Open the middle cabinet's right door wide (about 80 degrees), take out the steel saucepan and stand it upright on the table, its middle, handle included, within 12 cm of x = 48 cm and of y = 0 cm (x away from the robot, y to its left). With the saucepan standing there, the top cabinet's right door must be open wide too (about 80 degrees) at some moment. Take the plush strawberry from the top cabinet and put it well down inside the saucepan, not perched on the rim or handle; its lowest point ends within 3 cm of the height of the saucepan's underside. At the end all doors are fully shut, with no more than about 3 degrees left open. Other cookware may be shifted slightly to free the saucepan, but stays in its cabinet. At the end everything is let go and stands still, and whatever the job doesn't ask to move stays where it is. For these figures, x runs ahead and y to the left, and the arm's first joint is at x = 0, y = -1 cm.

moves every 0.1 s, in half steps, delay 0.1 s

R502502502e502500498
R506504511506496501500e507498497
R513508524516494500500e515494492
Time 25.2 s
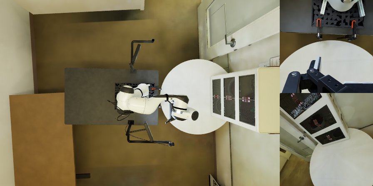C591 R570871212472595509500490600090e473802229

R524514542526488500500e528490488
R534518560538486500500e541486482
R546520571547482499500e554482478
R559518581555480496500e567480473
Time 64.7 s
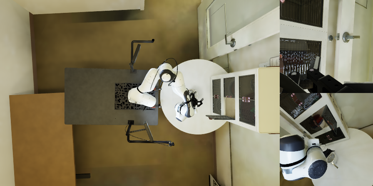C591 R650913238568530566430504571090e552839285

R561368485508506499500
R567366484508506497500
R574368481508506497500
R576370479508506497500
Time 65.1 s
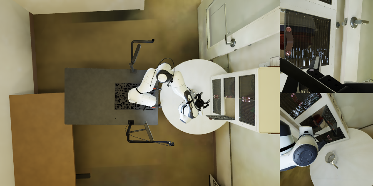C591 R659892236571526565432503573090e547832283

R578370479506506499500
R580370477506506499500
R583370474506506499500
R585368470507506497500
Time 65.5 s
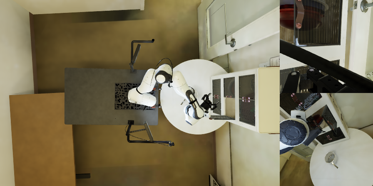C591 R670872234574521563435502576090e547829281

R586368468507506497500
R586364466507506497500
R586364468507506497500
R588364468507506495500
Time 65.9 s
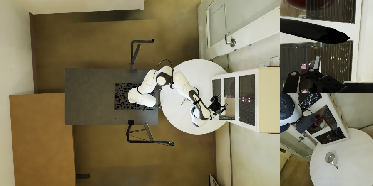C591 R682853231577518562437501578090e549827276

R584392478507504495500
R579422487507502493500
R570450494509500493500
R553470496507500493500
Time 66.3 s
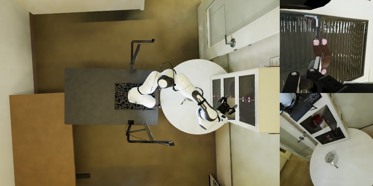C591 R692838229578515561439501579090e553826271

R547480497507500493500
R541482498507500493500
R539484498507500495500
R535484497505500495500
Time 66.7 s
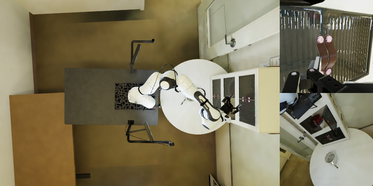C591 R698837230578512562438500578090e556827268

R533484497505500495500
R533486497505502495500
R531488496505502495500
R529488496505502495500
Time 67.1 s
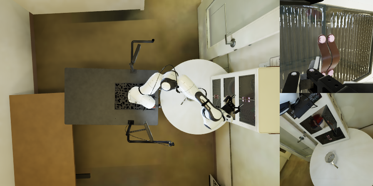C591 R701836232577509563437500578090e558827267

R523490493
R520490491
R516490490
R514490490
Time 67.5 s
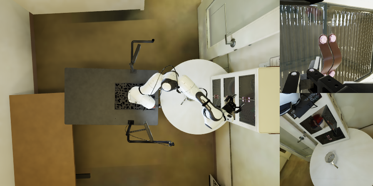C591 R703836232577508563437500578090e559828266

R514492490
R512492490
R512494490
R512494490
R517492492
R523490495
R519488497
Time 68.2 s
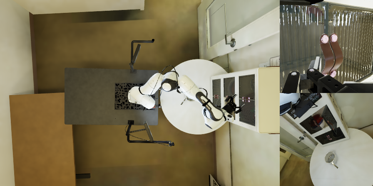C591 R704836232578508562437500578090e559828266

R515488496
R509490495
R507492493
R507492493
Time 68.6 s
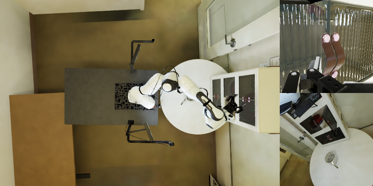C591 R705835232578508562437500578090e560828265

R507494493
R507494495
R507494495
R507492495
R506494501
R505494507
R505494507
R504494511
R504494515
R504494513
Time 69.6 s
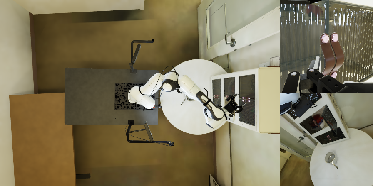C591 R705835233578508563437500578090e560828265

R504494515
R504494515
R504494513
R503494508
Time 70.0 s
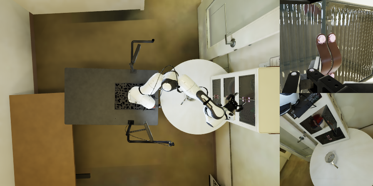C591 R706835235578508562437500578090e559828266

R501494508
R501494508
R501494508
R501494508
R501494508
R501494508
R501494508
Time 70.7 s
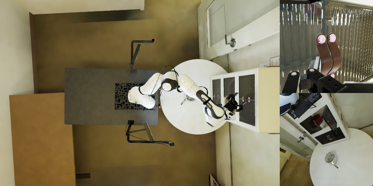C591 R706835236578508562438500578090e559828267

R499496508
R499496506
R497496506
R497498506
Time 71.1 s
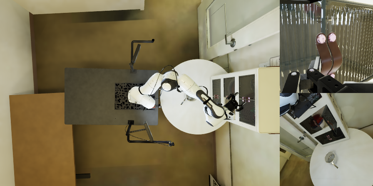C591 R706835236579507561439500579090e558828267

R497498506
R497498504
R498498512
R497498520
R489500521498496500500
R481500521498494500500
R463500519500490500500
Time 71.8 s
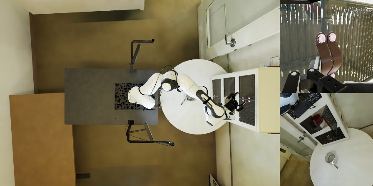C591 R707834236579507561439500579090e558827267

R447500516498488500500
R430500512498486500500
R416500506496482499500
R407502500496482499500
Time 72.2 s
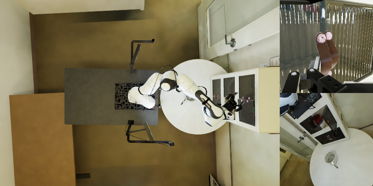C591 R703834236578507562438498579090e556826267

R404502496496480499500
R423502501496484497500
R427500499498484498500
R432500498496484497500
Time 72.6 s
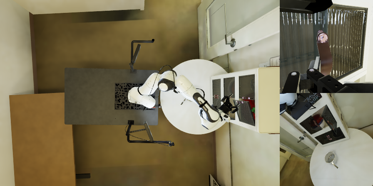C591 R694834233575507565435498576090e553823267

R432502498496484497500
R441502503496486497500
R447502502496488497500
R453502503496490499500
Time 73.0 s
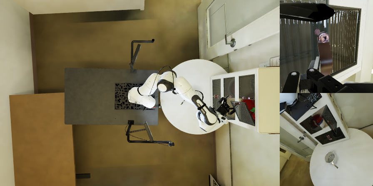C591 R689834230573506568432498574090e552821265

R453502503496490499500
R455502501496490499500
R456502500496490499500
R456502500496490499500
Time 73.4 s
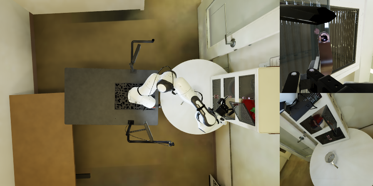C591 R686834229573506568432498573090e551820265

R456502500496490499500
R461502502496490499500
R465502505496490499500
R469502507496492499500
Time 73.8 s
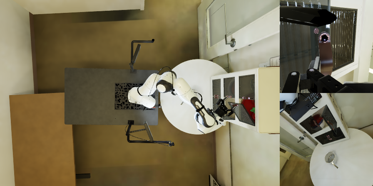C591 R684834227573506569431498573090e551819264

R469502507496492499500
R470502510496492499500
R470502510496492499500
R470502510496492499500
R470502510496492499500
R483502481494498499500
R493504452494504501500
R496504447492506503500
R510504447491520505500
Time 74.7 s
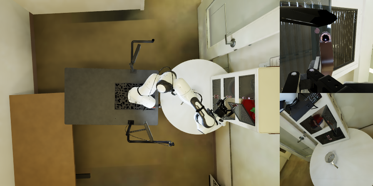C591 R684834226573506568432498573090e550819264

R524504459491532507500
R534504473491542507500
R539500485491548507500
R537500485491550507500
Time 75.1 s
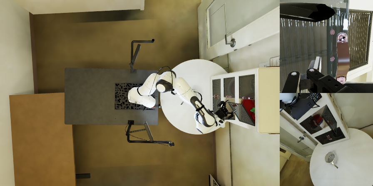C591 R689834220582509557443498582090e549820266

R533502479491552509500
R529502468490552513500
R526498461488552514500
R525492457487550516500
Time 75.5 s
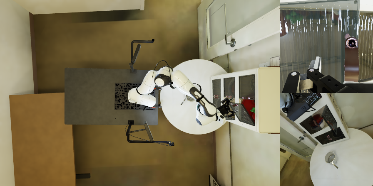C591 R695836220592515536464496593090e546824276

R527488455487550518500
R521488457488536514500
R514486460489522508500
R502492458489510504500
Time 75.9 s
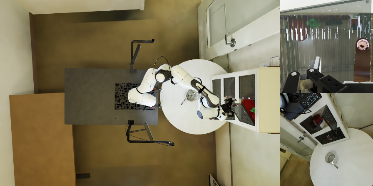C591 R699837217596522516485496599090e547831282

R495498453492506503500
R478496446492502501500
R463494448492500499500
R442494441492496499500
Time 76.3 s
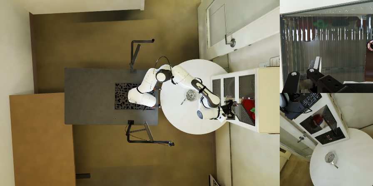C591 R699837212596523513488497599090e548832282

R426492424492496497500
R430492425492498497500
R430490411493498495500
R431490403493498495500
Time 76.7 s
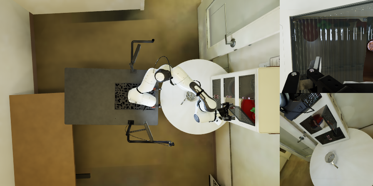C591 R692837207596523515485497599090e547831282

R442490411493498495500
R447488407494496497500
R449486408494492497500
R457486423492492499500
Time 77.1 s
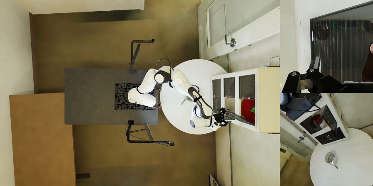C591 R685838195597521514486497599090e548828278

R460484417492492499500
R464484412492490499500
R471484425494490499500
R477482424494490499500
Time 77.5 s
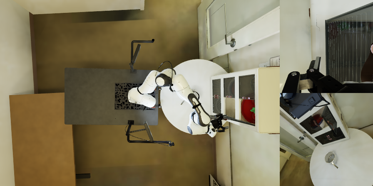C591 R680838183596521516484497599090e550824272

R486482427494490499500
R486478447492492499500
R481472467492492499500
R453474491492494499500
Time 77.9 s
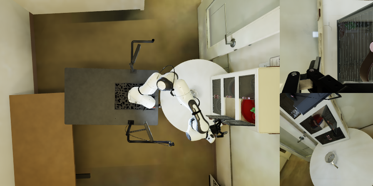C591 R678838174596521518483497598090e553822266

R428478508492494499500
R426482511492496499500
R415488528494496501500
R411490541493498503500e441494556
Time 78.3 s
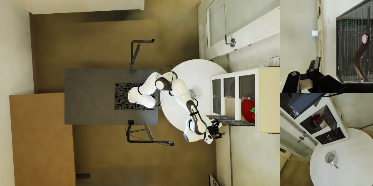C591 R672835174596520518482497598090e550820267

R414490546493498503500
R434490563493504509500
R452494578492508515500
R468496582491512519500
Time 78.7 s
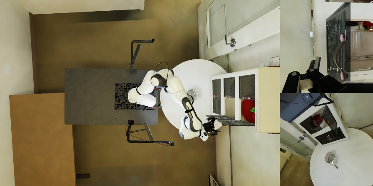C591 R663835182596522519481496598090e542819274

R481494588488518525500
R489490587488522527500
R489488571489522523500
R512484552489520519500
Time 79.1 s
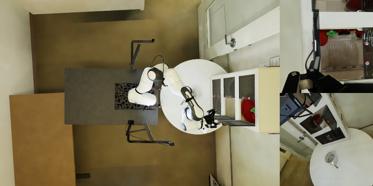C591 R663837196593533515486495599090e537826285

R537482536489518517500
R542480516490516513500
R562480505492514513500
R576480495492514513500
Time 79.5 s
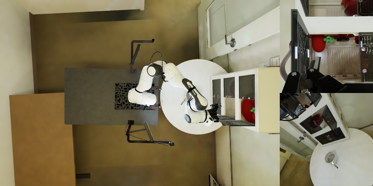C591 R668838205591540508493496600090e536833291

R584480490492512513500
R595480488492512513500
R599480486492512513500
R597482486492512511500
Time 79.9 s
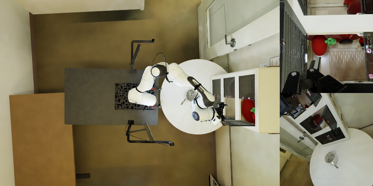C591 R680838206589546504497496600090e543835288

R599482486492512511500
R599484486490510511500
R593486483490510511500
R571488482491508509500
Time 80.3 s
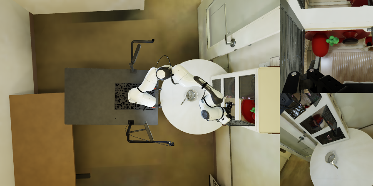C591 R694837207587549502500496600090e552837283

R561492481493508509500
R553494484493508507500
R549496485493508507500
R545498484493508507500
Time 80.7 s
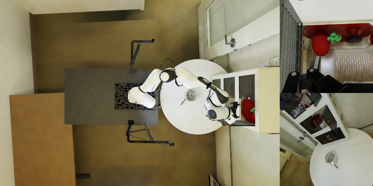C591 R702836207586551500502496600090e558839278

R539502483491508507500
R533504483491506507500
R529506482491506507500
R527508482493506507500
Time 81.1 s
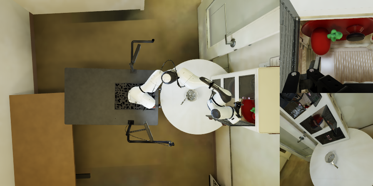C591 R707835207586552499503497600090e562840275

R527508482493506507500
R525508483493506507500
R519510483493506507500
R513510482491506507500
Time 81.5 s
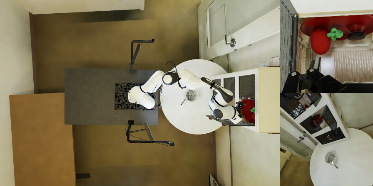C591 R710834207585552499503496600090e563840273

R509512483491506507500
R507512483493506507500
R505512482493506507500
R505512482493506507500
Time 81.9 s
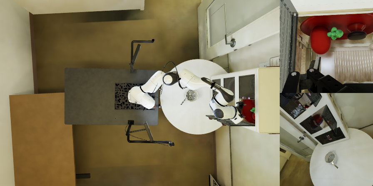C591 R711834207585553499504497600090e564840272

R505514482493506507500
R505514482493506505500
R530526476492516501500
R557540470490528497500
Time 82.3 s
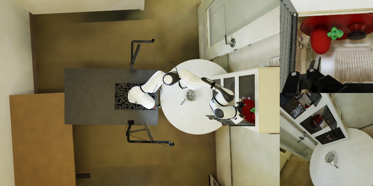C591 R711834207585552498504496600090e565841272

R561546471490530497500
R575556471488534496500
R584560466488538496500
R574552466488534496500
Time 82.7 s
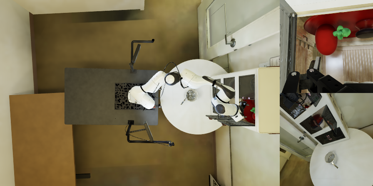C591 R719838205586549487517496598090e568847272

R579554461488534496500
R583556458488532496500
R564546463490524499500
R567548459492516501500
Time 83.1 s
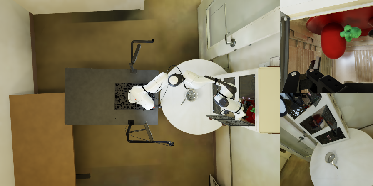C591 R729843203586544473532496595090e575856267

R567548455491510505500
R570546454491506505500
R568546453491504507500
R553546459493504507500
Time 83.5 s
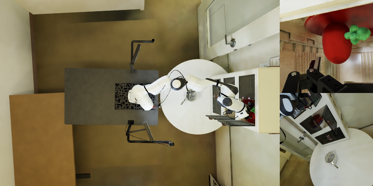C591 R737846199585543470535496593090e580860258

R546548464493504507500
R541550472493504507500
R538552475493502507500
R530552478491502509500
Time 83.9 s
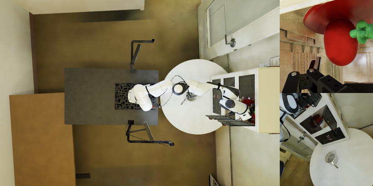C591 R743846196586542470535495593090e583861247

R526554474491504509500
R524556473491504509500
R524558473493504509500
R522560471493504509500
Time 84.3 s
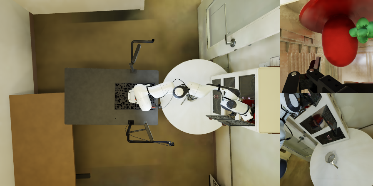C591 R746847196586542470535495594090e584861240

R523562467492506511500
R519562468490506511500e503512410
R514564472490506511500
R510566475492504511500
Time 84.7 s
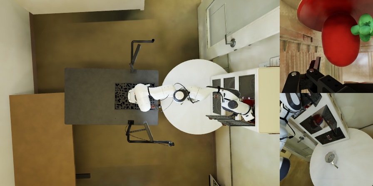C591 R748846195586541470535496593090e585861232

R507562481494504511500
R505560481494504511500
R503558478494504511500e503514480
R502558474494504511500e502514484
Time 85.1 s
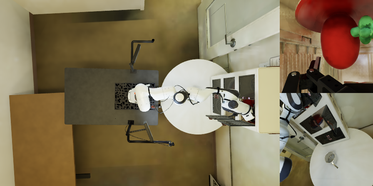C591 R749847195586541470535496594090e585861228

R500562474494504511500e504516488
R502574474496504514500e503518490
R502580476496504514500
R501572478494504513500
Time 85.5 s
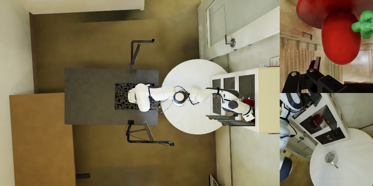C591 R749846195586540470535496594090e584860228

R501566480494504513500e503516492
R501564478494504513500
R501564478494504511500
R501564478494504511500e503514492
